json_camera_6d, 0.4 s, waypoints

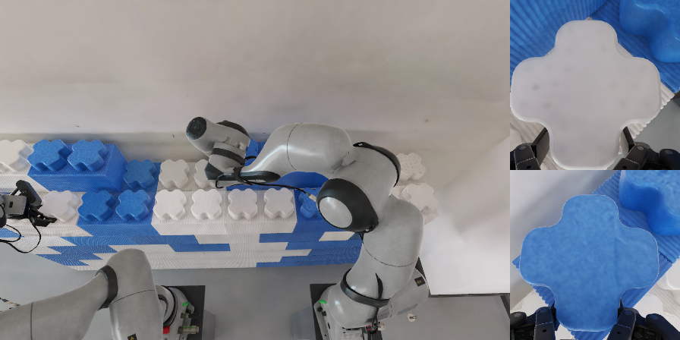R -82 -34 1114, 24 24 94, 72 60 -34, 57. L -842 182 1153, 20 28 94, 72 60 -33, 78. Camera 2019, 2 -51 -86
{"right": {"position": [-0.082, -0.034, 1.114], "rotation": [0.645, -0.764, 0.025, 0.725, 0.601, -0.337], "gripper": 0.057}, "left": {"position": [-0.842, 0.182, 1.153], "rotation": [0.661, -0.746, 0.087, 0.725, 0.603, -0.334], "gripper": 0.078}}

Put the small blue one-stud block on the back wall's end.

{"right": {"position": [-0.081, -0.034, 1.111], "rotation": [0.644, -0.764, 0.026, 0.725, 0.600, -0.338], "gripper": 0.016}, "left": {"position": [-0.842, 0.181, 1.145], "rotation": [0.664, -0.742, 0.092, 0.722, 0.606, -0.333], "gripper": 0.078}}
